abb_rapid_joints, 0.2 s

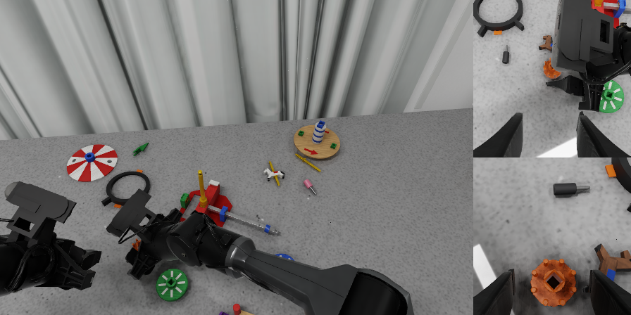R joints 51 115 -92 9 31 -17, 336 126 28, 33 54 -78, 85 -52 1, 55. L joints -24 62 -68 -3 64 2, 253 182 180, 51 -26 -82, -46 -89 0, 38. Camera 2 -30 654, 66 -7 -75, -10 -99 0
T_ROB_R: MoveAbsJ [50.6,115.3,-92.0,9.0,31.4,-16.6], vmax, fine, tool0;
T_ROB_R: g_MoveTo 55.3;
T_ROB_L: MoveAbsJ [-24.0,62.1,-68.2,-3.0,63.8,2.3], vmax, fine, tool0;
T_ROB_L: g_MoveTo 37.6;

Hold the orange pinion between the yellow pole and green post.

T_ROB_R: MoveAbsJ [50.8,115.8,-92.9,8.4,31.3,-15.9], vmax, fine, tool0;
T_ROB_R: g_MoveTo 55.7;
T_ROB_L: g_MoveTo 37.5;
